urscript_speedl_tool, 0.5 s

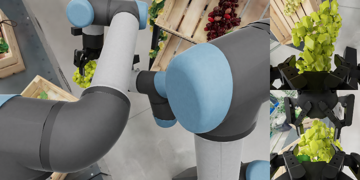R -128 712 363, -79 51 35, 60 53 59, 69. L -162 730 397, -10 82 -56, 75 43 50, 85. Camera 1566, 0 92 40, 100 0 0

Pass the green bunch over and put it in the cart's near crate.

speedl(in_tool([0.000, 0.000, -0.001, 0.00, 0.00, 0.00]), a=5) # right
rq_move(164) # right
speedl(in_tool([0.000, 0.000, -0.002, 0.00, 0.01, -0.01]), a=5) # left
rq_move(161) # left
